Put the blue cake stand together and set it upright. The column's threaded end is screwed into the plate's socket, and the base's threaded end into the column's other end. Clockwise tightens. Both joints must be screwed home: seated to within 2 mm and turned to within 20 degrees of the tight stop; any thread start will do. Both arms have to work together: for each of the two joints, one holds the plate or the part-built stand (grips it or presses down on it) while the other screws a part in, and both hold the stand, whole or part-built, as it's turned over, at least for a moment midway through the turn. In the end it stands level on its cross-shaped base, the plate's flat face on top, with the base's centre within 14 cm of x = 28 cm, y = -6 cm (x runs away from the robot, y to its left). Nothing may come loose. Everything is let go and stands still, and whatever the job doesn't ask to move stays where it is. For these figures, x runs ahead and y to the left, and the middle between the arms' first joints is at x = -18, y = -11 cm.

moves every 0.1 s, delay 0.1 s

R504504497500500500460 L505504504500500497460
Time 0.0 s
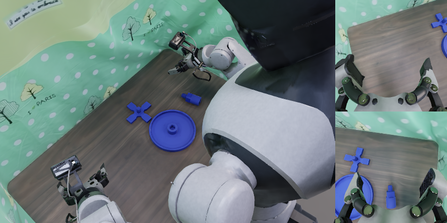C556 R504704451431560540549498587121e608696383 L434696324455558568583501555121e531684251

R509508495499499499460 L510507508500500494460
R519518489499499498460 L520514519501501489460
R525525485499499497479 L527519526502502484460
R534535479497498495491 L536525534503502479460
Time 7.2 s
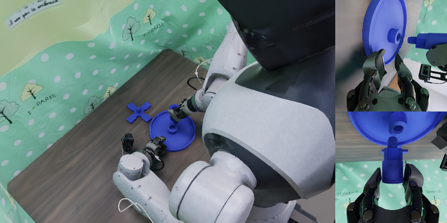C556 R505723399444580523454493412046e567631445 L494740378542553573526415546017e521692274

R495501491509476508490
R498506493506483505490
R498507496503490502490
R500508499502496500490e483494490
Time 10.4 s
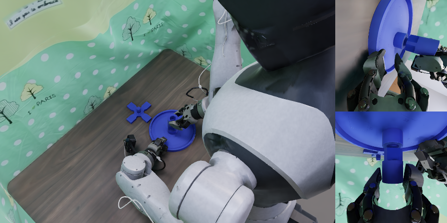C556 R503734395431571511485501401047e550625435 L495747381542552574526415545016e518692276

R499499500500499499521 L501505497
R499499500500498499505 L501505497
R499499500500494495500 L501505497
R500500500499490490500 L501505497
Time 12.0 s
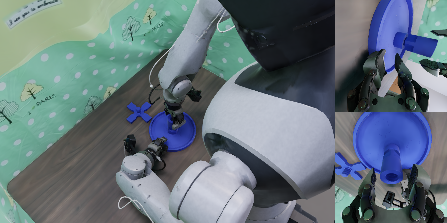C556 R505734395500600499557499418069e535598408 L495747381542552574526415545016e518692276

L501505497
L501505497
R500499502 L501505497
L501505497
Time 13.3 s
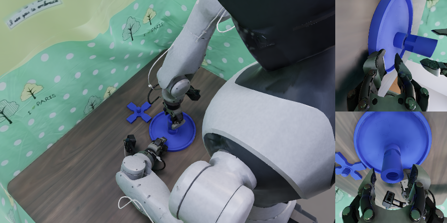C556 R504734395501600499558499419069e535598408 L495747381542552574526415545016e518692276

R500500500500500500460 L501505497
R500500500500500500460e502502506 L501505497
R501501500501508500460e504504512 L501505497
R501502500500516501460 L501505497
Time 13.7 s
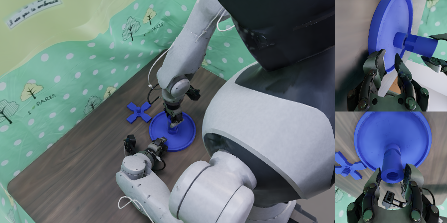C556 R504733395501600500558499419046e535598408 L495747381542552574526415545016e518692276

R501502499500528500490 L501505497
R501502500500538500490 L501505497
R501501499499541500490 L501505497
R501501500499541500490 L501505497
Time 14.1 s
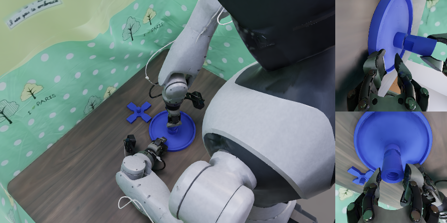C556 R504734395500600500516500401046e537601415 L495747381542552574526415545016e518692276

R501501500499541500490 L501505497
R501501499500540500490 L501505497e495499496
R501501499500540500490e516523527 L501505497e495499495
R501501498499541500490e516524526 L501505496
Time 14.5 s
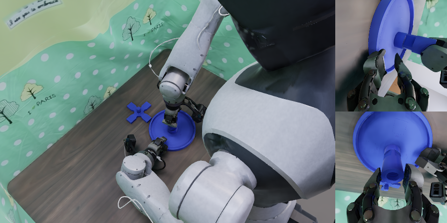C556 R503734395500600501457500410046e542607423 L495747381542552575526414545016e518692275

R502502498498542500490 L501505496
R501502498498541500490 L501505496
R501502498498540500490 L501505496
R501502498499540500490e503508504 L501504496
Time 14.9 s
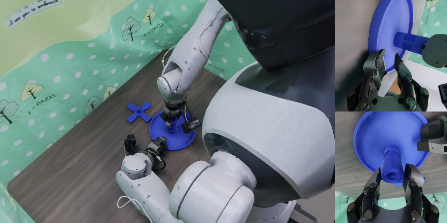C556 R503734396499600500417499445046e547614431 L496747381542552574526414545016e517692275

R501502498499540500490e501506502 L501504496
R500501498499540500490 L501504496
R500501499500540500490 L501503497
R500501501500540499490 L501503497
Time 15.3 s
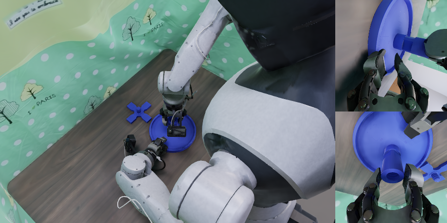C556 R503735395499600500400499509046e548618433 L495747381542552574526415545015e517692275

R500501500500541500490e510518510 L501503497
R499501501500541500490e513522512 L501503498
R500501500499541500490 L501503498
R500501500499541501490 L501502498
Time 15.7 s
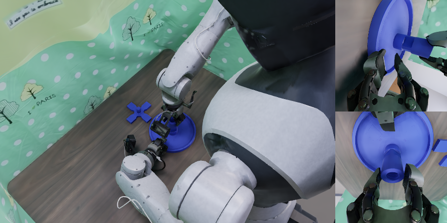C556 R503735395500600501423499563046e551624436 L495747381542552574526415545015e517692275

R499501501499533501490 L501502498
R499500501499526500490 L501502498
R499500502500514500490 L501496498
R499500503500504500490e505507503 L501490498
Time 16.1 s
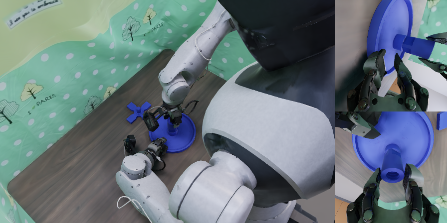C556 R503735395500600500455500589046e554628438 L495747381542553574527415545015e517692275

R499500503e504506502 L495478492
L489466486
L485463483e491495477
L486466483e488494476
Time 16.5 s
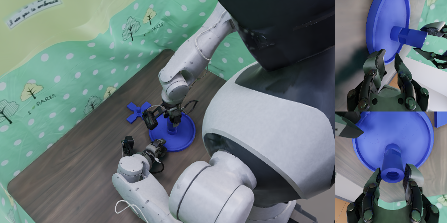C556 R503735396500600500458500591046e555630438 L494740375543554573526416547016e517691270

L491479491
L496489500
L500494504
L500494504
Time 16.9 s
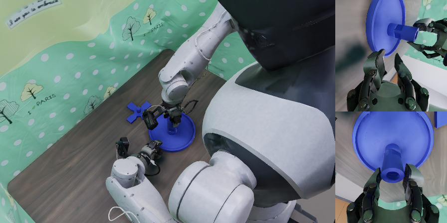C556 R503735396500600500458500591046e555630438 L491734371542554573526416547016e515690264

L500493504
L499495503
L499497502
L499498502
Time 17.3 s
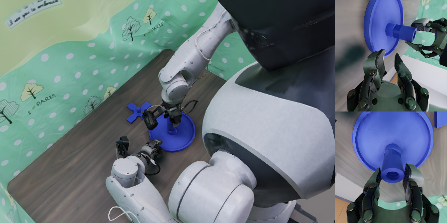C556 R503735396500600500458500591046e555630438 L491733371543553573526415546016e515690264

L499499501
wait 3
R500500500500500500522 L500500500500500500540
R500500500500500500522 L500500500500500500540
R500500500500500500520 L500500500500500500540
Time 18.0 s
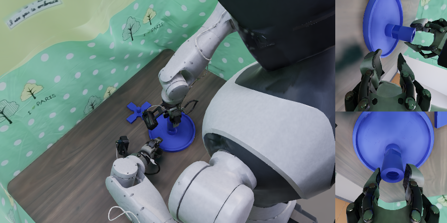C556 R503735396500600500458500591055e555630438 L491733372542553573526415546038e515690264

R500501500500500500505 L500500500500500500528
L500500500500500500516
L500500500500500500506
hold
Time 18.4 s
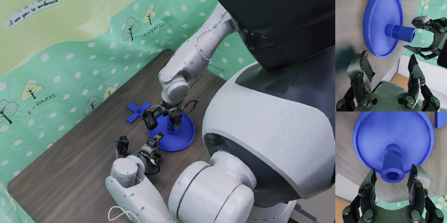C556 R503735396500600500458500591068e555630438 L491733372542553573526415546074e515690264

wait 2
R500498500
R500497500
R499489501 L498497502502501503500
R498482501500501501500 L495494504505501507500e493498494
R488480507500504504500 L490489508511502514500e494497492
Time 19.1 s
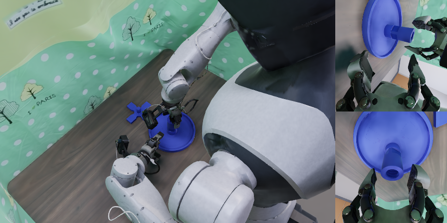C556 R503734396500600500458500591068e555629438 L491732372542553574528415545075e514690264

R481482513499506506500 L487487510514504519500
R469491522498510509500 L484484513518504523500
R460500528497512511500 L482480515521505526500
R455509533496514512500e509524504 L481480515521505527500
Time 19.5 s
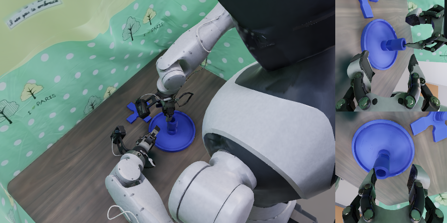C556 R495727401491600499465498594068e558627440 L485726377532545583552418524075e513689262

R453513534496515513500e507529501 L480481515521505527500
R459514531496515512500 L479481516521504527500
R464512527497513510500 L479481516521504527500
R475508518498508507500 L479479517522504527500
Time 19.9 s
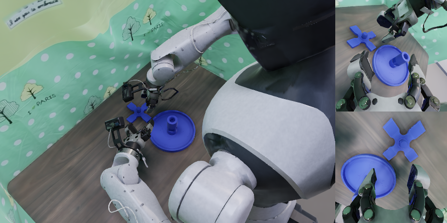C556 R476731414473596498484498599068e560636441 L476717384523527593582443496075e511690264

R483505510498505504500 L478479517522504527500
R492502503499503502500 L480482516519504524500e477500517
R497501501 L482484514517503521500e467495509
L489492508511503515500
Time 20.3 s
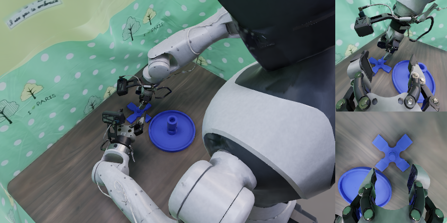C556 R469733420465594499494499600068e559639439 L467706392523502597597487477075e505691272

L493496506506502509500
L496500503502501505500e483495497
Le488496495
L501503499
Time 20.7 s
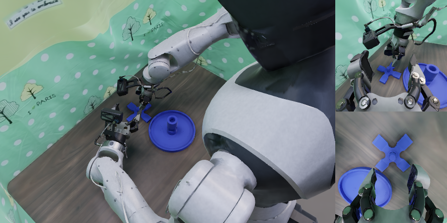C556 R469734420465594499494499600068e559639439 L464704394525496597597501475075e497689273

L501502500
hold
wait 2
R499502499500500500482
R499504499500500500482
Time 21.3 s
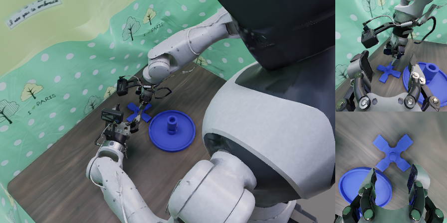C556 R469734420465594499494499600068e559639439 L464704394526497597597501474075e496689273

R498510500500500500488
R497514501
R496519500
R495521500
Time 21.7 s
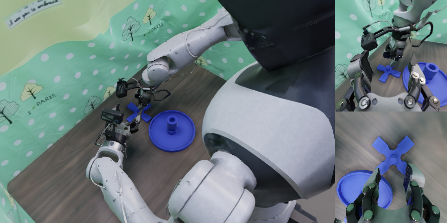C556 R467738420465594499494499600050e557642438 L464704394526497597597501474075e496689273

R496520500
R496518500
R497513500
R499509500
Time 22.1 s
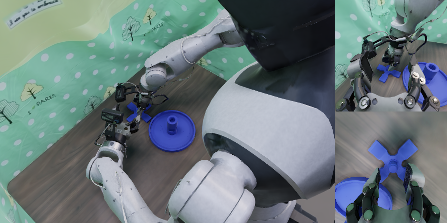C556 R465745419465594499494499600050e555646435 L464704394526497597597501474075e496689273

R500504500
hold
hold
hold
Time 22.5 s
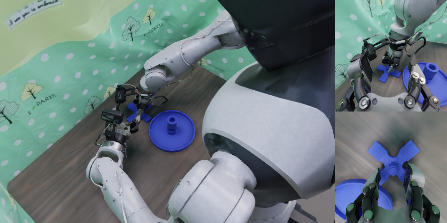C556 R465746419465594499494499600050e554647434 L464704394526497597597501474075e496689273

R500501501500499500460 L500500500500500500534
R500501501500500500460 L500500500500500500534
R500500501500500500463 L500500500500500500522
R500500500500500500480 L500500500500500500505
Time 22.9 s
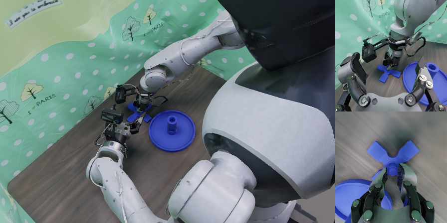C556 R465746419465594498494499600021e554647434 L464704394526497597597501474106e496689273

R500500500500500500480
R500500500500500500480
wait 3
R500494500
R500487500
R500477500496501501490 Le488494492
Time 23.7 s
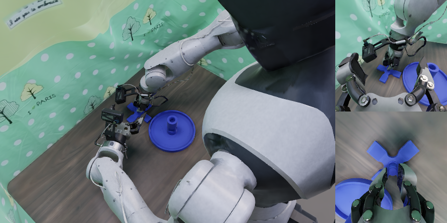C556 R465745419465594498493499600021e555646435 L464704394526497597597501474108e496688272

R500471499491502501490 Le484492490
R501468499484503502490 L502501499
R501468499479504503490
R503472500475506503490
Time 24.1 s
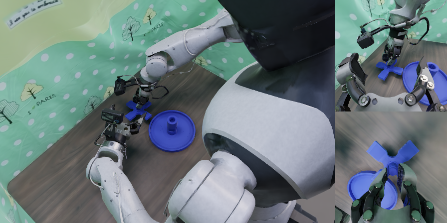C556 R466734417464592483495517598021e559643438 L464704394526497597597501474108e492687270

R503475499473507503490 Le482490490
R504479499472507502490e520518504 Le479489489
R504479499471506503490e517521501 L501502499
R504479498470507503490
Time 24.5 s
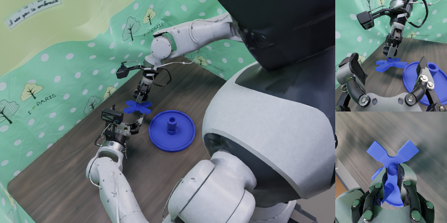C556 R467724414458577452500553585021e567647441 L465704394526497597597501474108e488685268

R505480499471507502490
R504480498471506503490 Le486491494
R504480497471506503490 Le484490493
R504480497471506502490 L501502498
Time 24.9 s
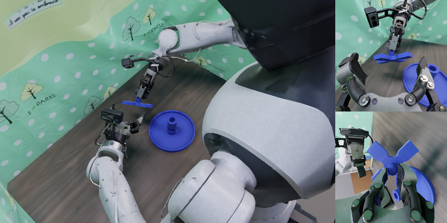C556 R469715412451549428503584554021e571654440 L464704394526496597597501474108e487684268

R503479495471506502490 L500501499
R502482496475505502490
R503485496478504502490
R501489497484503502490e502516490 Le490493497
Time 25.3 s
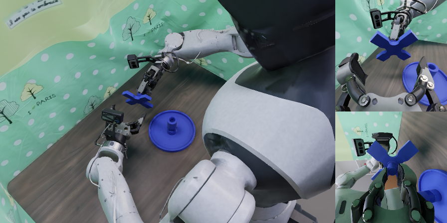C556 R470707410445521419503597522020e572660437 L465704394526497597597501474108e485683267

R501493498489502502490e502512493 Le489493497
R500496499494501501490
hold
hold
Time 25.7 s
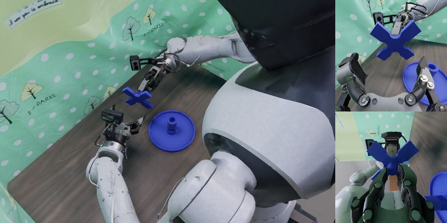C556 R471704409443506418502600506020e572665434 L464704394526497597597501474108e483681266

R499498500
R499498500
hold
hold
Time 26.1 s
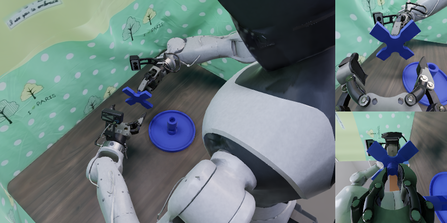C556 R471704409442505418502600505020e572665434 L465704394526497597597501474108e482681266

hold
hold
L501500505
L503500509
L506499518
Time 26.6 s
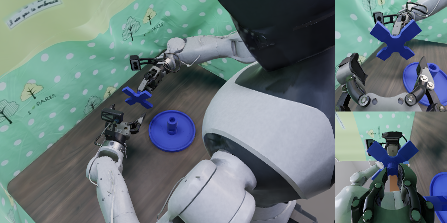C556 R471704409442505418502600505020e572665434 L464704395526497597597501474108e482681267

L508500525
L509499526
L508499524
L506499520
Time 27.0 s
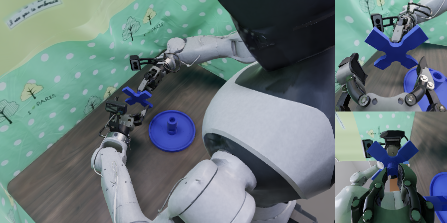C556 R471704409442505418502600505020e572665434 L467704402526497597597501475108e483683273

L506499517
L504500512
L503500509
L502500505
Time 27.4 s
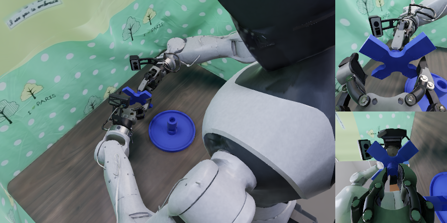C556 R471704409442505418502600505020e572665434 L469704409526497597597501474108e483684278

L502500502e496498500
Le496498499
hold
hold
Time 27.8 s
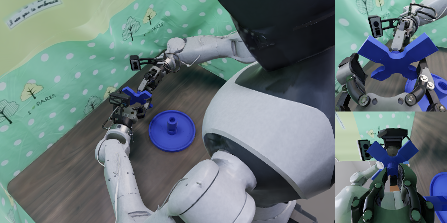C556 R471704409442505418502600505020e572665434 L469704410526497597597501474108e482683279

hold
L500500500500500499460
L500500500500500499460
L500500500500500500460
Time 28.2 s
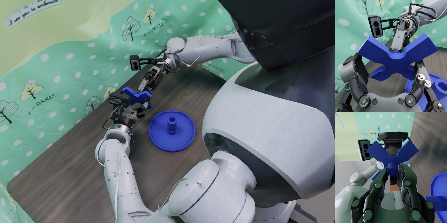C556 R471704409442505418502600505020e572665434 L469704410526497597597501474096e482683279

L501501500499500500460
L501501500499500500460
L501501500500500500460
hold
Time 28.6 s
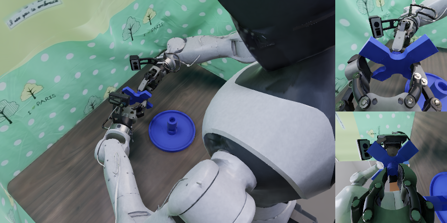C556 R471704409442505418502600505020e572665434 L469704410525497597597501475083e482683279

hold
hold
hold
R500500500500501500522
R500500500500501500522
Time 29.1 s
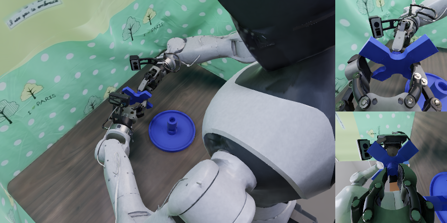C556 R471704409442505419502600505022e572665434 L469704410525497597597501475083e482683279

R501500500500500500518
R501502502 L498499500
R500501501 L498498500
R500500500 L498498500
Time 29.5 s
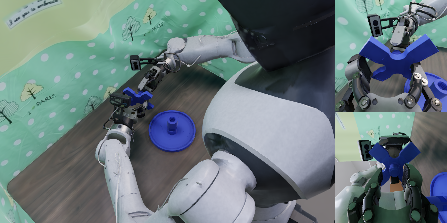C556 R471704409442505419502600505041e573665434 L469704410526497597597500474083e482683279

L499498500
R502500505
R503500509
R508504515502499499500 L499499499
